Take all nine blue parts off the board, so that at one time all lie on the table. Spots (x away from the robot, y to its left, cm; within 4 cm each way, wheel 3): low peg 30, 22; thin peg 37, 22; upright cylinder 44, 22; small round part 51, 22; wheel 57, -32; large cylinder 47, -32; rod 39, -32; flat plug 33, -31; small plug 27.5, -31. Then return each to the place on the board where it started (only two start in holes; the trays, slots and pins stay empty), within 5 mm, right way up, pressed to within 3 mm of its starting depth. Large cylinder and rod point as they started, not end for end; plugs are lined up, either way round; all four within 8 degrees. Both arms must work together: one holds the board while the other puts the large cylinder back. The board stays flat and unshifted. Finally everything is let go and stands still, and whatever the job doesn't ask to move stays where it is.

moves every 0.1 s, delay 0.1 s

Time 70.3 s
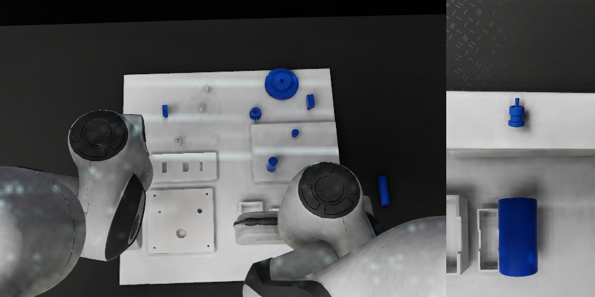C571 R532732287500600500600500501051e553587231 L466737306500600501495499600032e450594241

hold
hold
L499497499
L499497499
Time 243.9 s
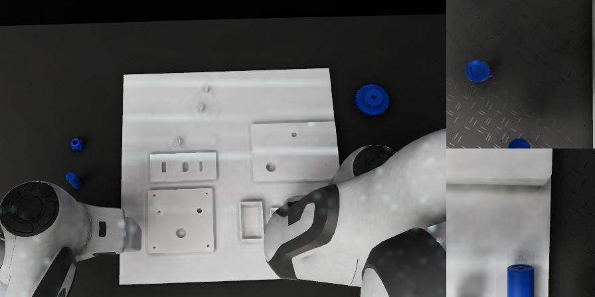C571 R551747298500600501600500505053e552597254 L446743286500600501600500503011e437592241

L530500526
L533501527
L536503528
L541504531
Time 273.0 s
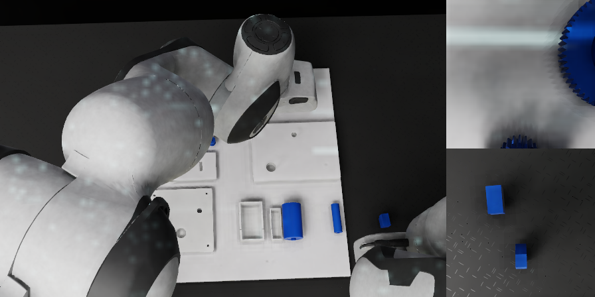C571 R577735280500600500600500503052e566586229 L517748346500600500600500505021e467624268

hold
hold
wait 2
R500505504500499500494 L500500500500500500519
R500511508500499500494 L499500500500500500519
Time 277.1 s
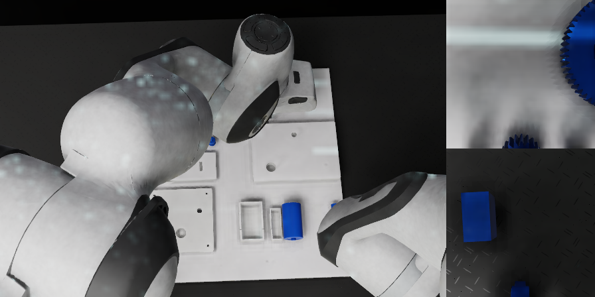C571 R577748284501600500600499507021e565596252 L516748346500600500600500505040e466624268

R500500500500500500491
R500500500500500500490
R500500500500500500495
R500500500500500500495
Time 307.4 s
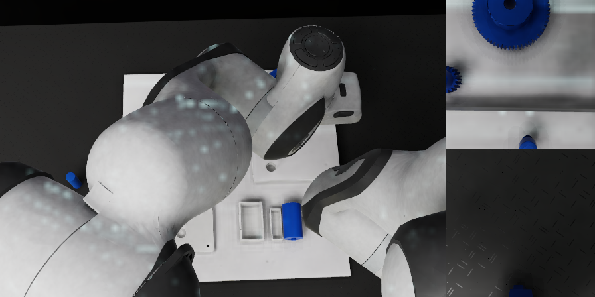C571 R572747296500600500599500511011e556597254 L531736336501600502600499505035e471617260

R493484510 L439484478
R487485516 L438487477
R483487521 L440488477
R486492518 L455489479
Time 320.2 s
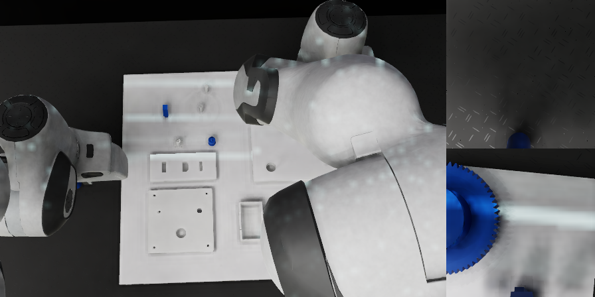C571 R543745350500600500599500513030e537613268 L438745314499600500600501506035e438600253

L500500499500500500494
L500500500500500499494
L500500500500500499489
L500500500500501500489
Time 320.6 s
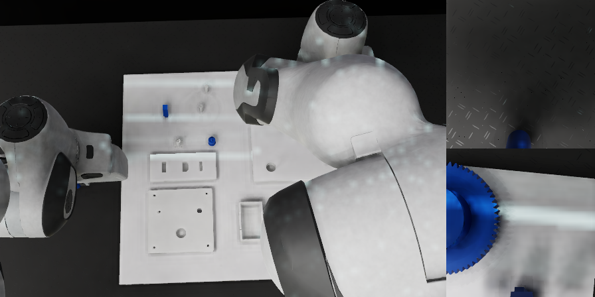C571 R543745350500600500599500513030e537613268 L438745314500600500600500506025e437600253

L500500500500500500494
L500500500500500500492
L500500500500500500494
L500500500500500500495
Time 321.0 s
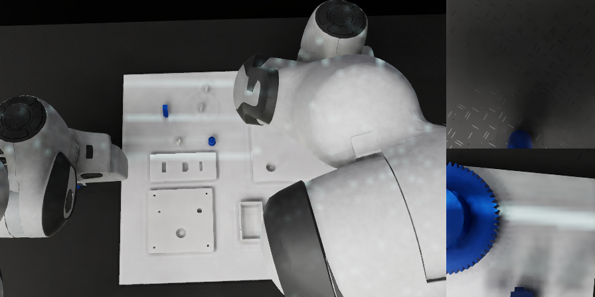C571 R543745350500600500599500513030e537613268 L438745314500600500600500505015e437599252

L500500500500500500504
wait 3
R500494500 L501493500
R500488499 L503485500
R504479495 L518481500
R506470490 L531480498
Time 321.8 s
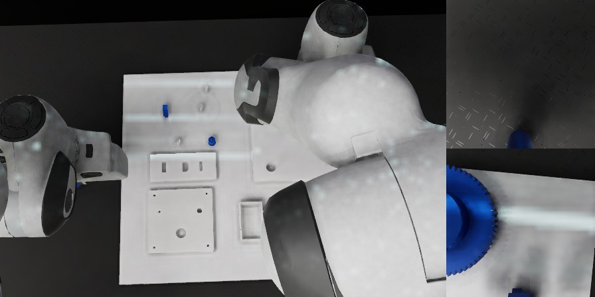C571 R543745350501600500599499512030e537612268 L439743314500600501600500505015e437599252

R504471489 L530485497
R508471480 L538489496
R512474471 L542493496
R516476465500501502500 L546495497
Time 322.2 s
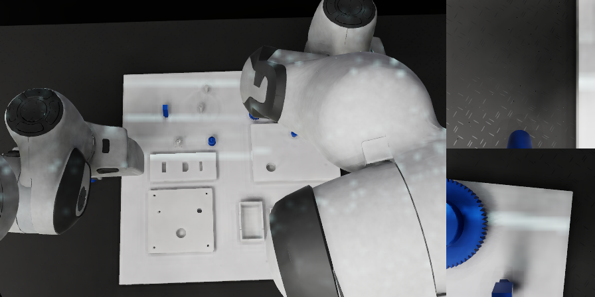C571 R546739350502600500599498512030e538609265 L447739315501600501600499504015e440596248

R519478461 L550496498
R521478459 L551495500
R522479459501500502500 L551495502
R522480458 L551494503
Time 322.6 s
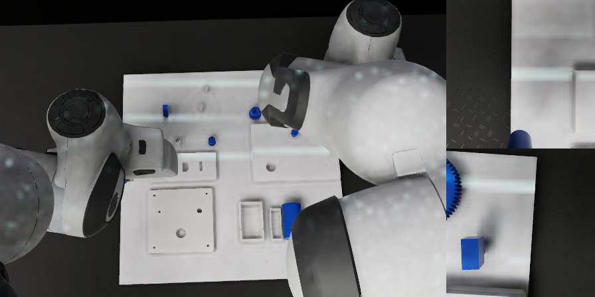C571 R553735343502600498600499509030e542604261 L461737314502600501600498504015e445596246

R522481458 L550494503
R522481459502498502500 L550495504
R522481459503499502500 L550496504
R522481459503499502500 L550497504499499503500
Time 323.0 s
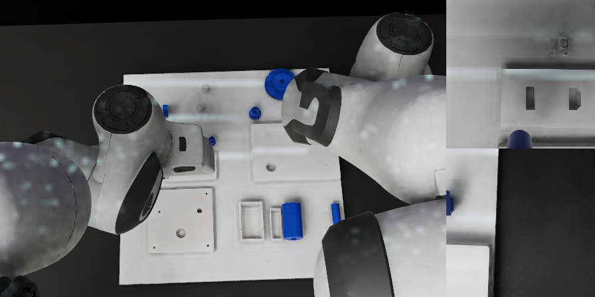C571 R561732334502600498600498507030e546599255 L476735314502600501600498504015e449596245

R521481459503499502500 L550499504499499503500
R520482459502498502500 L551501504499499503500
R520482459503498503500 L552503505499499503500
R519482460503499503500 L552505506499499503500
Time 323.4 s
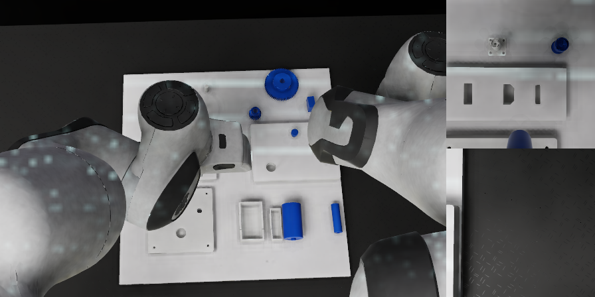C571 R570729326503600498600497505030e551594249 L490731314502600501600498504015e453596244

R518482461503499503500 L553506507499499503500
R517483461503499503500 L553507507499499503500
R515484463503499503500 L552508507498498503500
R508487471503500504500 L538510507499498503500
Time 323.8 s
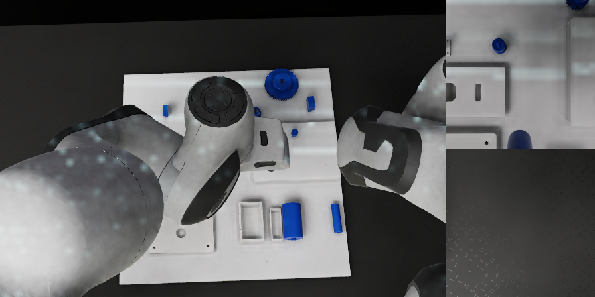C571 R578726317504600497600496506030e557591243 L504729314503600501600497504015e458597244

R505488474504500504500 L534511507499498503500
R503489477504500504500 L530512507499499503500
R504490478503500503500 L529511507499499504500
R503491480503500503500 L528510506499499504500
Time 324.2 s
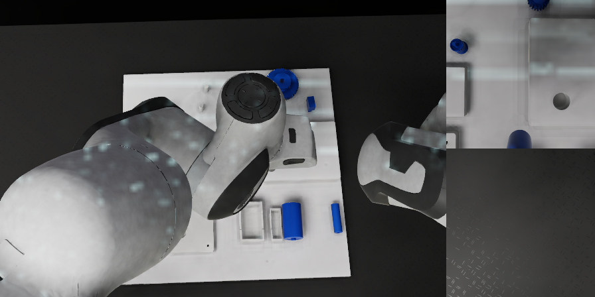C571 R583724312503600497600497505030e561588237 L513729315503600501600497504015e461599245

R501491482503500503500 L525510506499498504500
R499492484503500503500 L521513505500498503500
R498492485503500503500 L517516506500498503500
R497493485503499504500 L515518505500499503500
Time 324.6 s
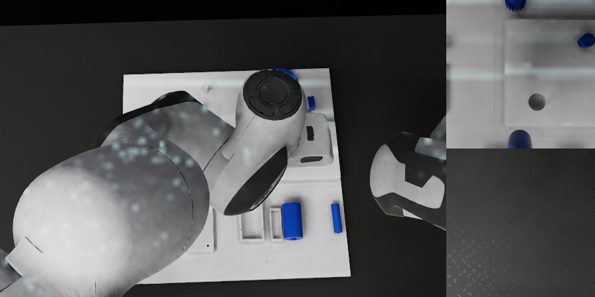C571 R586722309504600497600497504030e564587234 L519729315503600500600497504015e463601246

R497493485503499504500 L514519505500499504500
R498493485503499504500 L515519505500499503500
R498493486503499503500 L515518505500499503500
R496493488503499503500 L512516506500499503500
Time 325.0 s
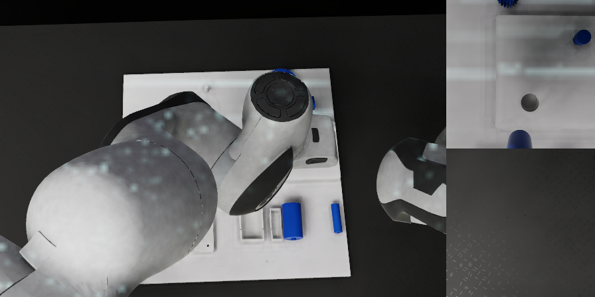C571 R587722307503600498600497504030e565587232 L521731315503600500600497504015e465602247

R494494489503499503500 L510514506500498503500
R492495491503499504500 L509512506500498503500
R492495491503499504500 L508511505500498503500
R492496492503500503500 L508510505501499503500
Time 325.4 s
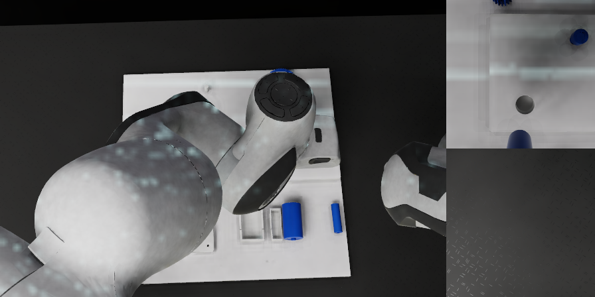C571 R588722306503600498600497504030e566587231 L522732316503600500600497504015e466603248

R492495492503500503500 L507510504500499503500
R493495493503499503500 L506510504500499503500
R495495496503499503500 L504508503
R497496498 L502505503
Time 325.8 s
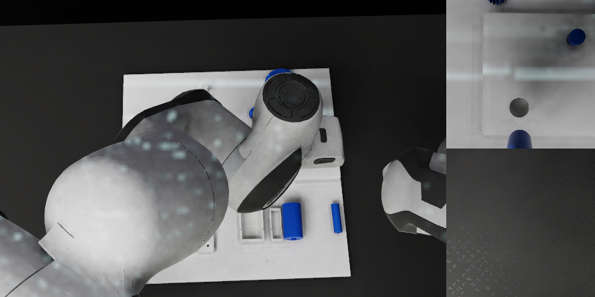C571 R587721305501600499600499504030e567586228 L524734316501600500600499505015e467605249

R499498500 L499501502
L498498501
R501502502 L498496500
R501503502 L498496499
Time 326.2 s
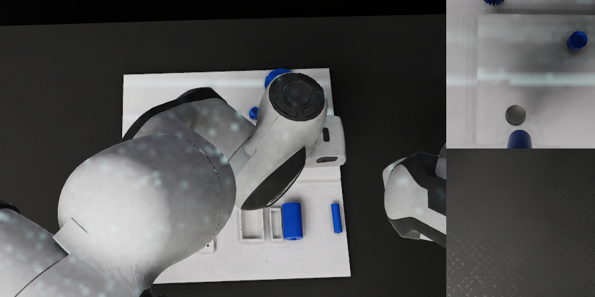C571 R586720304499600501600501504030e569586225 L524735317500600500600500505015e468606250

R501503502 L499496498
R502503501 L499497498
R502503501 L499497498
R503503501 L499497498
R502503501 L499497498
R502503501 L498497498
R502503501 L498497498
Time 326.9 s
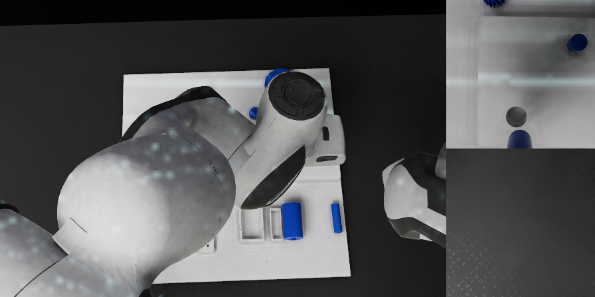C571 R586720304499600501600501505030e569586225 L524735317500600500600500505015e468606250

R502503502 L498498497
R501502502 L498499497
R501501503 L498500497
R500500503 L499501498
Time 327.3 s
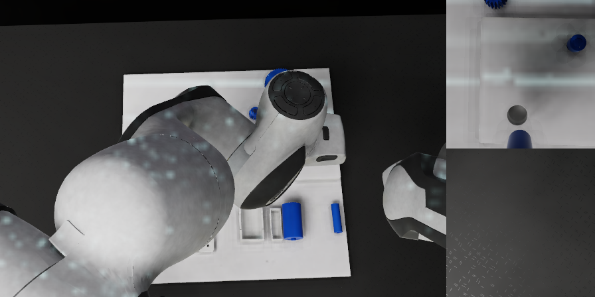C571 R586721304500600500600500506030e568586226 L524734317499600500600501505015e468606250

R500499502
hold
hold
hold
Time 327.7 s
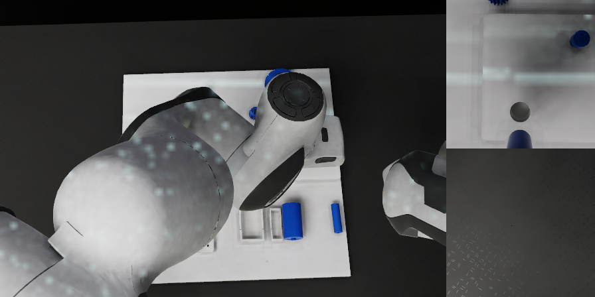C571 R586721304500600500600500505030e568586227 L523734316499600500600501505015e468606250

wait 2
L500504505
L500508510
L500508510
L500511512
L500513514
L500515513
L501516513
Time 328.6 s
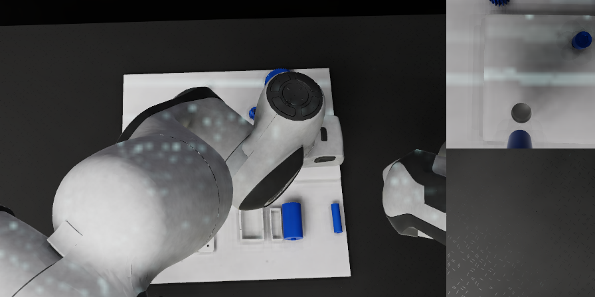C571 R586720305500600501600500505030e568586227 L523734317499600500600501506015e468606250

L502516512
L503515512
L503513512
L503512512
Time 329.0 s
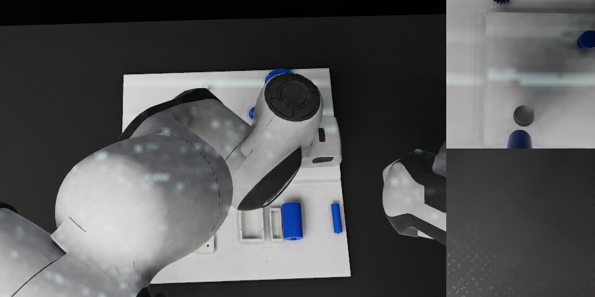C571 R586720305500600501600500505030e568586227 L523736317499600499600501506015e468606251

L503512512
L503512512
L502512510
L502510508
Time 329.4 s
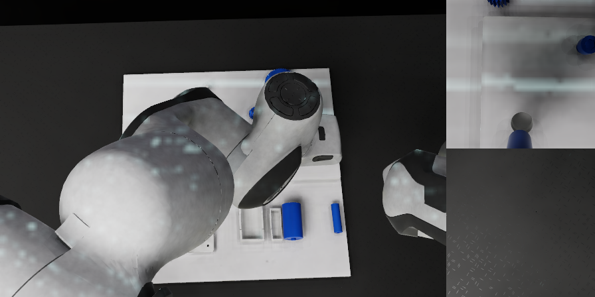C571 R586720305500600501600500505030e568586227 L523737318499600500600501506015e469608252

L501507504
L501503502
hold
L501499500
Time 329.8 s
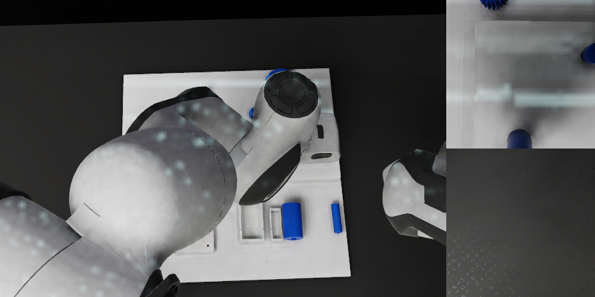C571 R586721304500600500600500505030e568586227 L523740320500600500600500505015e470610254

hold
L500500499
hold
hold
L500501499
hold
L500501499
L500502499
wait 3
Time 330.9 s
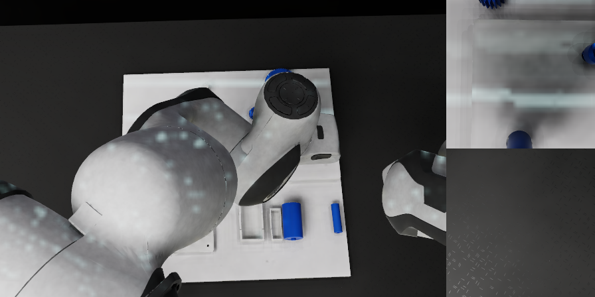C571 R586721304500600500600500505030e568586227 L523741320500600500600500505015e470610254

hold
L500501500
L500503500
L500505500
L500505500
L500505500
L500504500
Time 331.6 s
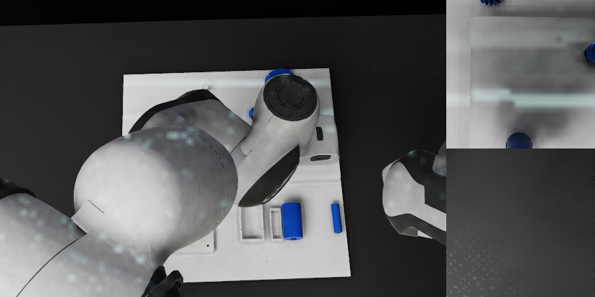C571 R586720304500600500600500505030e568586227 L523742320500600500600500505015e470611255

L501503500
L501503500
L501502500
hold
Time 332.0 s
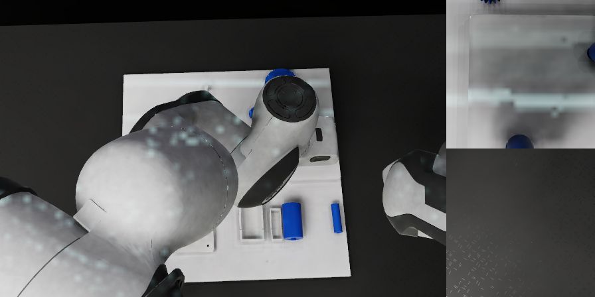C571 R586720304500600500600500505030e568586227 L523743320500600500600500505015e470611255

hold
hold
L501501500500500500519
L501501500500500500519
L501501500500500500515
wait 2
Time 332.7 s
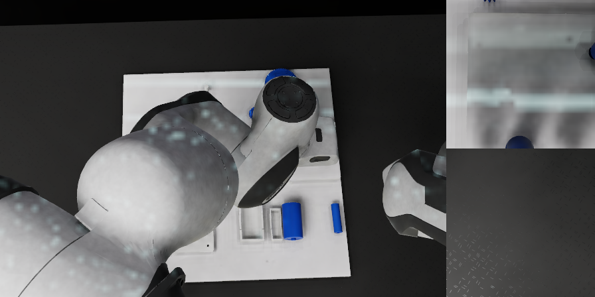C571 R586720304500600500600500505030e568586227 L523744320500600500600500505035e471612255

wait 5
L499491500
L499484500
L498469500
L495455499
L488439499
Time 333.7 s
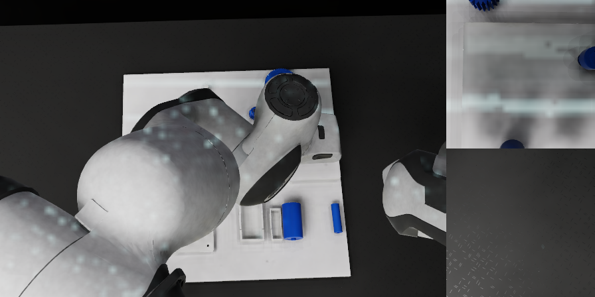C571 R586720304500600500600500505030e568586227 L524741321501600501600499505034e470611254

L481427499
L470424501
L459426502
L453437501
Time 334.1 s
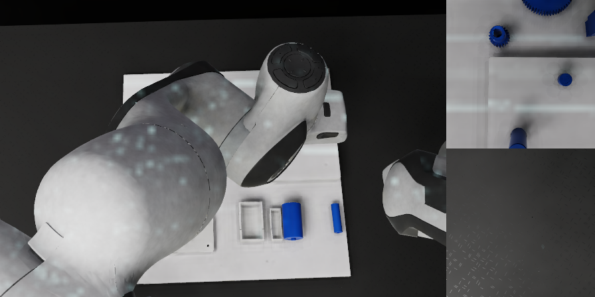C571 R586720304500600500600500505030e568586227 L522724325500600503600500504034e465603248

L451447500497499499500
L457460497497499499500
L465469494496499499500
L477480490496499499500
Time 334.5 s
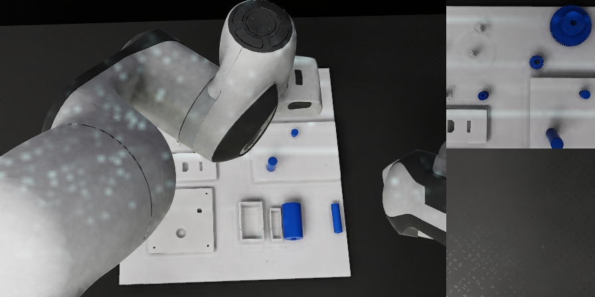C571 R586720304500600500600500505030e568586227 L510709329499600503600501504034e457596242

L486488488496499499500
L491493486497499499500
L493496486496499499500
L493496487497499499500
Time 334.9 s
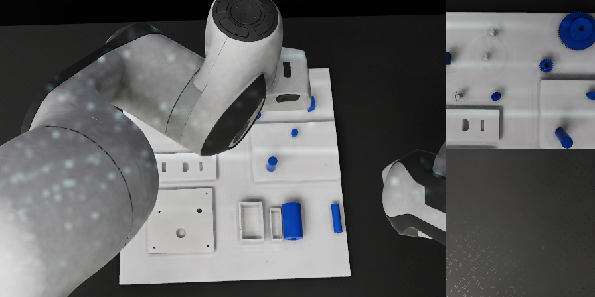C571 R586720304500600500600500505030e568586227 L507706329499600503600501504034e455595240

L494495487497499499500
L494494489
L495494492
L496495495
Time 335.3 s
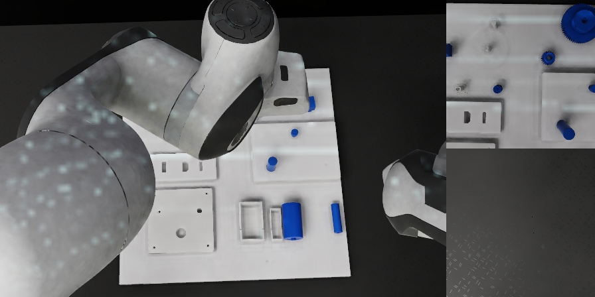C571 R586720304500600500600500505030e568586227 L507706327500600501600500505034e455594239

L498498498
hold
L501502501
L502503502
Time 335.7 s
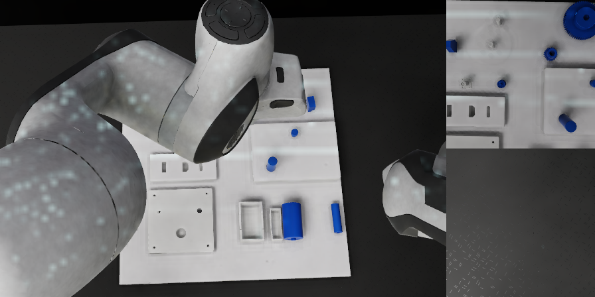C571 R586720304500600500600500505030e568586227 L505704325500600500600500505034e453593237

L502502502
L502502502
L502502503
L501502503
L501502503
L501502503
L502502503
L502502502
L502502503
L502501503
L502501502
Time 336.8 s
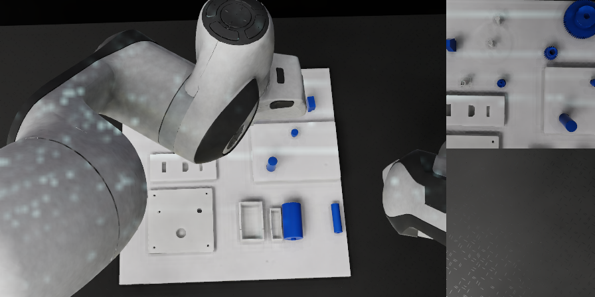C571 R586720304500600500600500505030e568586227 L506704325500600500600500505034e453593237

L501500502
hold
hold
hold
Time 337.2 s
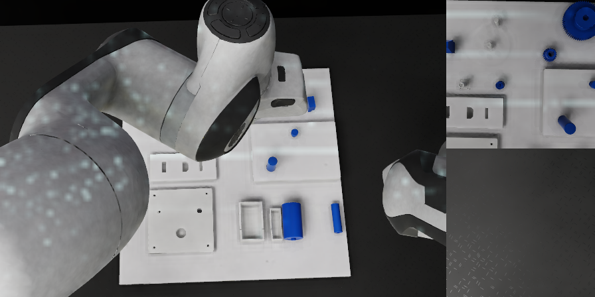C571 R586720304500600501600500505030e568586227 L506705326500600500600500505034e454593238

hold
R497501504 L492501497
R493502507 L484503494
R488504513 L470505490
R484506518 L458507486
R487507517 L461504486
R488509520498500498500 L457501482
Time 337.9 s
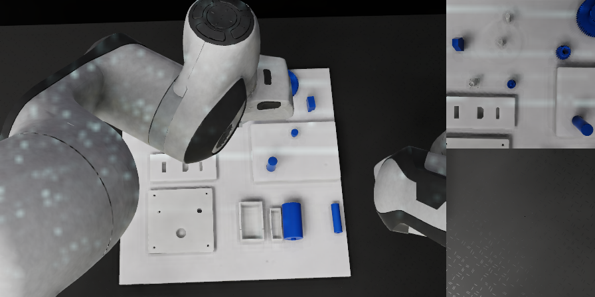C571 R582720306498600502600502505030e567586227 L500708326499600499600501505034e452593238

R489512523498499497500 L455499479
R489514526497499496500 L452499476
R486517529497498495500 L449500475
R484519531497498495500 L447500474
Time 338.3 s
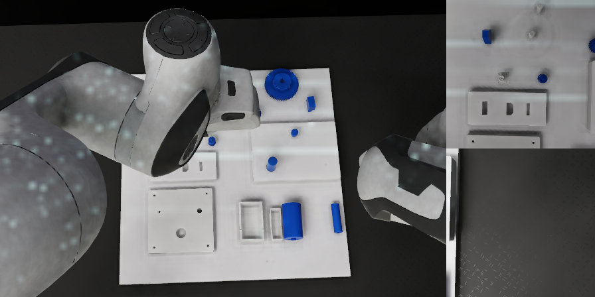C571 R576720310496600503600504505030e565586230 L488710322499600498600501505034e449591235

R482520532497498495500 L447500474
R489519526497498496500 L462498478
R488519526497498496500 L463498478
R487519527497498497500 L462499478
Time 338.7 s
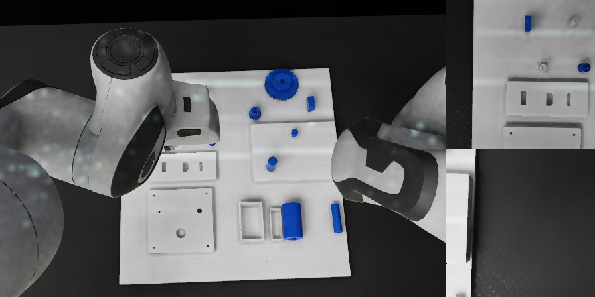C571 R570722316497600503600503506030e560588236 L475712318499600498600501505034e445589231

R483519530497498497500 L456501477
R487518525497498497500 L464500480
R485519525497498497500 L462500479
R484520526496498497500 L461500479
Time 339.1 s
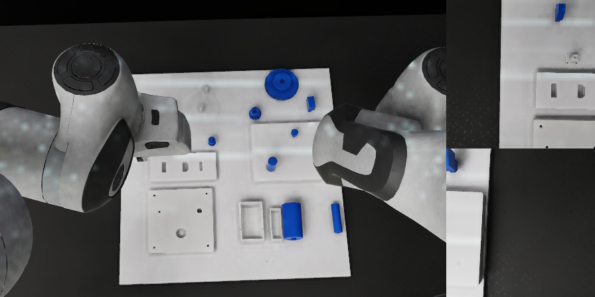C571 R565723322498600503600502508030e555590241 L464714314499600498600501505034e442588228

R480520529496498498500 L457501477
R484519524496499498500 L466499480
R482520525496499498500 L464499479
R481521525496499498500 L463500478
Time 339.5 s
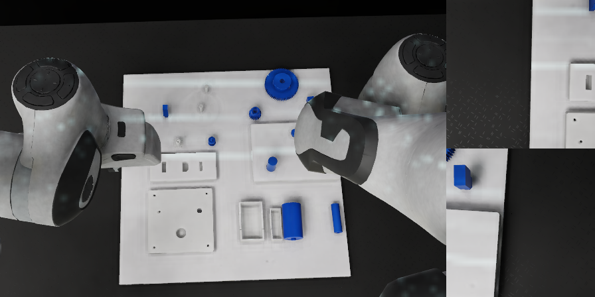C571 R560724327499600504600501510030e552592245 L453716311499600498600501505034e439587226

R478522528496499499500 L458501476
R482520523496500499500 L467500479
R482521523495500499500 L465500479
R482522523495500499500 L464500478
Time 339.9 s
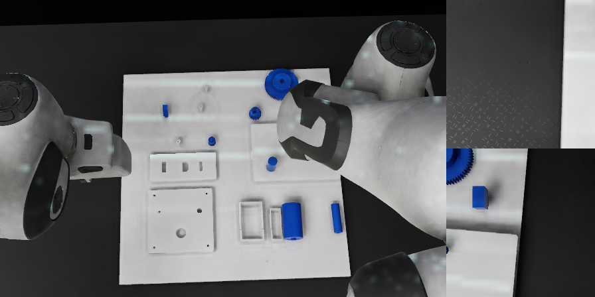C571 R555726333499600504599501512030e548594249 L443718307500600498600500506034e437586224

R480522524496500499500 L459501477
R483521520496501499500 L468500480
R484521519496501499500 L470500480
R485521517496502499500 L474499481
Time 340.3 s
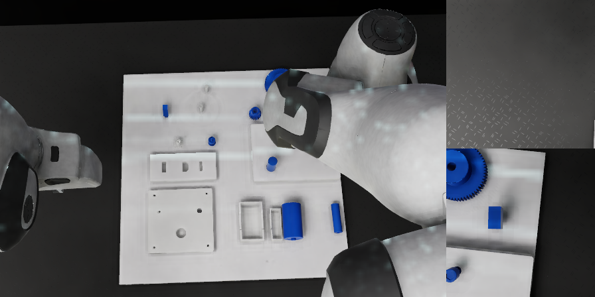C571 R550727338499600504599501514030e546597252 L432720304500600498600500506034e435586223

R486520516496502499500 L476499482
R487519515496502499500 L478498483
R488519512496502499500 L482498484
R489518511496502499500 L486497485
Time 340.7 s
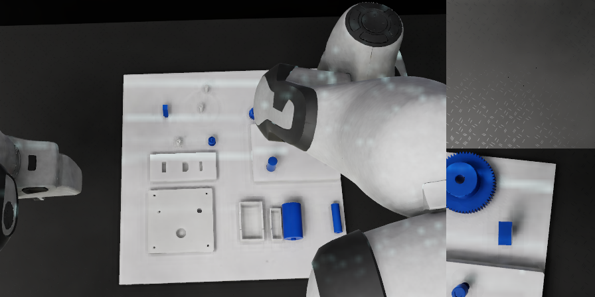C571 R547728341499600504599500514030e544599254 L425721301501600498600499507034e433586222

R490518510496502499500 L489497486
R491518509496502499500 L490496486
R491518509496502500500 L490496487
R491518509496502500500 L490497487
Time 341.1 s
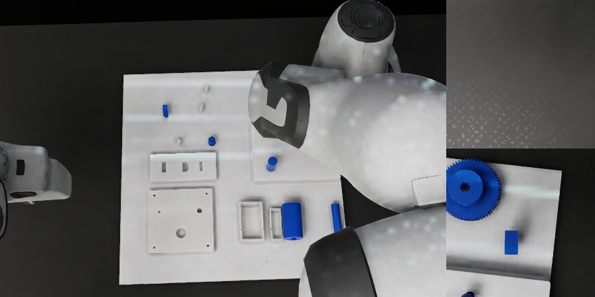C571 R546729342500600504599500514030e543599255 L422721300501600498600499507034e432586222

R491518509496502500500 L490497487
R492518508496502499500 L493497487
R493518507496502499500 L496496488
R494518505496502499500 L498496489
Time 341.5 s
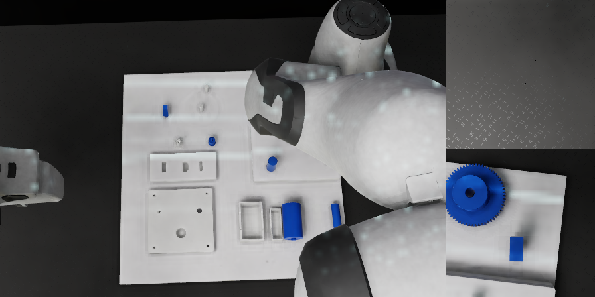C571 R545729344500600504599500514030e542600256 L419722299501600498600499507034e432586222

R495517504496502500500 L499495489
R495517504496502500500 L500495489
R495516504496502500500 L500495489
R496516504496502499500 L500495490
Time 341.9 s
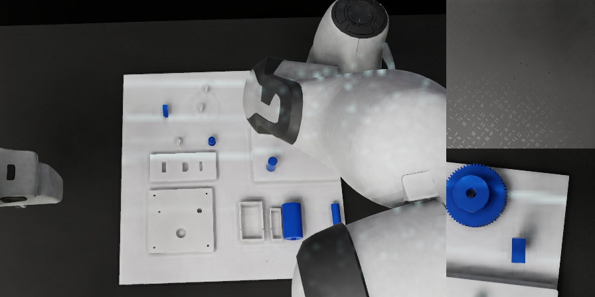C571 R544730344500600503599500514030e541601257 L419722298500600499600500506034e432586222

R499513504497501499500 L500496493
R501509503 L501497496
R502503501
R502498500
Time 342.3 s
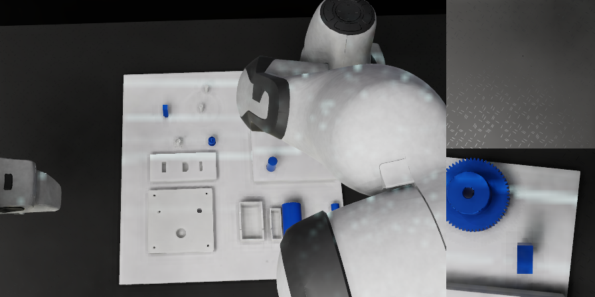C571 R543734345501600500599499513030e539604260 L419720296501600501600499505034e431585218

R502495499 L500502502
R501494498 L500503502
R499495497 L500503502
R498495497 L500503502
